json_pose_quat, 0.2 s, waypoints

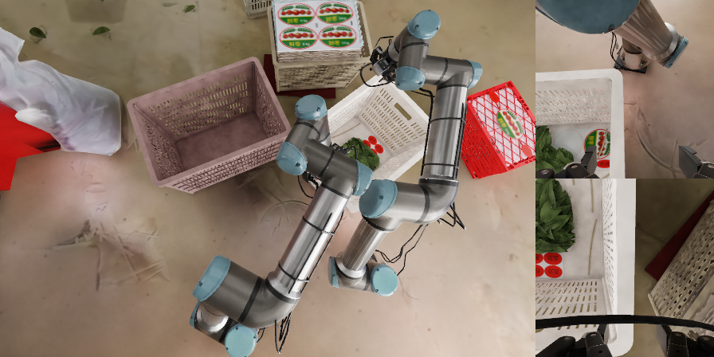R 768 -567 361, 19 -14 -97, 94 30 14, 55. L 448 -183 400, -44 -18 -88, -28 96 -5, 88. Camera 354 81 1186, 19 -9 -98, -35 -94 2
{"right": {"position": [0.768, -0.567, 0.361], "rotation": [0.119, 0.592, 0.797, -0.002], "gripper": 0.055}, "left": {"position": [0.448, -0.183, 0.400], "rotation": [0.238, 0.130, -0.961, 0.060], "gripper": 0.088}}

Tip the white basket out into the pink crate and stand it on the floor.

{"right": {"rotation": [0.118, 0.592, 0.797, -0.002], "gripper": 0.054}, "left": {"position": [0.432, -0.224, 0.383], "rotation": [0.273, 0.145, -0.950, 0.040]}}
